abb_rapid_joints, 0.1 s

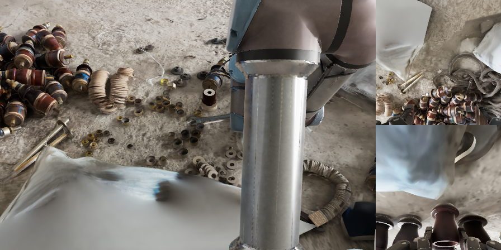R joints 70 -52 113 -198 -105 14, 690 -485 55, 58 -49 -65, 64 77 0, 39. L joints 72 -127 113 -102 -82 -16, 366 362 413, 48 -1 -88, -1 100 -2, 88. Camera -118 0 714, 70 -22 -68, -30 -95 0
T_ROB_R: MoveAbsJ [70.1,-51.8,112.6,-198.1,-104.8,14.0], vmax, fine, tool0;
T_ROB_R: g_MoveTo 39.5;
T_ROB_L: MoveAbsJ [72.1,-127.3,112.6,-102.0,-82.4,-16.3], vmax, fine, tool0;
T_ROB_L: g_MoveTo 87.6;

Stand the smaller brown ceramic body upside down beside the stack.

T_ROB_R: MoveAbsJ [70.3,-61.8,111.8,-178.5,-102.8,18.1], vmax, fine, tool0;
T_ROB_R: g_MoveTo 0.4;
